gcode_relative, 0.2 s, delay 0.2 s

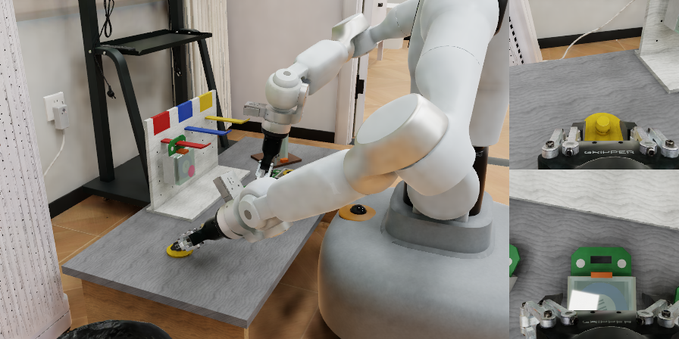R 453 8 287, 19 3 -98, 17 -99 0, 97. L 517 326 288, 79 -22 -58, -27 -96 0, 44. Camera -23 1165 877, 36 -85 -38, -92 -39 0

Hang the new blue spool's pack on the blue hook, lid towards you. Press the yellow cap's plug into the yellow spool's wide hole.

T1 G91 G1 X0.3 Y-0.4 Z0.0 A-0.3 B-0.3 C-0.1 S62.7
T2 G91 G1 X0.0 Y-0.3 Z0.1 A0.3 B-0.3 C0.5 S4.9
